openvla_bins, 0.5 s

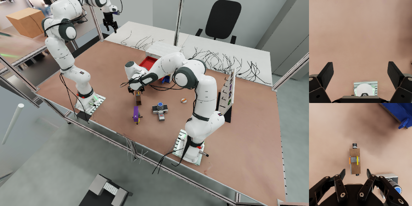R -156 -87 1219, 6 53 84, 99 -11 0, 77. L -410 -685 1265, -2 62 79, 87 40 -29, 88. Camera 1069, 0 -59 -81

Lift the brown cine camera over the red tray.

128 136 135 123 121 123 224 128 128 128 128 128 128 255
